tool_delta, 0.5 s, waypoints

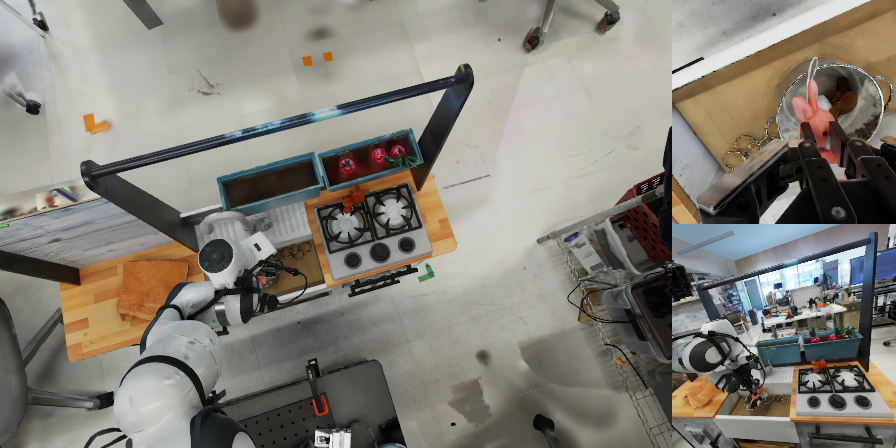R -219 1099 138, 5 100 3, -99 5 11, 20. Camera 1232, 0 97 24, 100 0 0

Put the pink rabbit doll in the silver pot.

R499506543495505520480
